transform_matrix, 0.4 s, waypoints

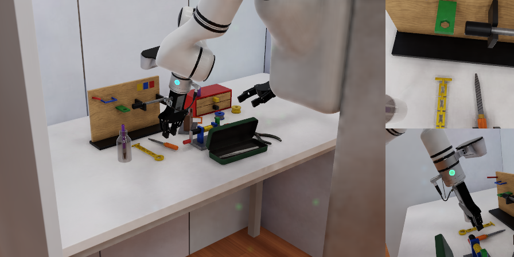R 302 -92 113, 15 93 -33, 97 -21 -14, 66. L 372 136 52, 29 4 -96, 12 -99 0, 20. Camera -631 852 578, 72 -57 -39, -62 -78 0
right matrix: 0.196 0.969 0.152 0.302 0.297 -0.206 0.932 -0.092 0.934 -0.138 -0.328 0.113; gripper: 0.066
left matrix: 0.951 0.121 0.286 0.372 0.114 -0.993 0.038 0.136 0.289 -0.004 -0.957 0.052; gripper: 0.020

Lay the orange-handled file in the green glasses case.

right matrix: 0.184 0.971 0.153 0.302 0.298 -0.203 0.933 -0.092 0.937 -0.126 -0.326 0.113
left matrix: 0.949 0.122 0.290 0.376 0.116 -0.993 0.038 0.132 0.292 -0.003 -0.956 0.053
